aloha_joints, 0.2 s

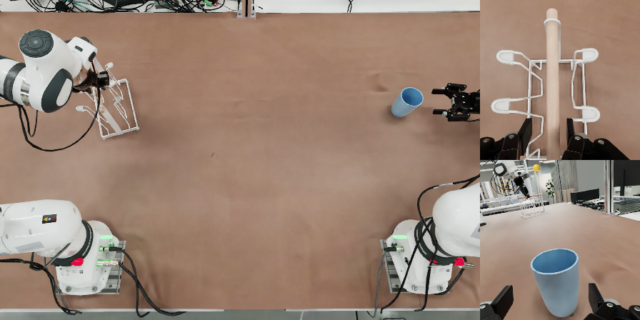R joints -20 43 -25 -110 68 78 -153, 476 -646 103, 21 94 -25, 96 -24 -12, 89. L joints 6 -9 -9 -154 17 162 -33, 483 518 175, 31 9 -95, 28 -96 0, 44. Camera -96 42 1041, 35 0 -94, 0 -100 0
[0.108, -0.164, -0.150, -2.694, 0.291, 2.825, -0.584, 0.49, -0.345, 0.754, -0.445, -1.924, 1.189, 1.353, -2.673, 1.00]

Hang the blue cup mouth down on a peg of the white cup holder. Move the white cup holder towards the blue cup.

[0.128, -0.139, -0.164, -2.672, 0.336, 2.842, -0.630, 0.50, -0.423, 1.009, -0.336, -1.663, 1.187, 1.232, -2.808, 1.00]
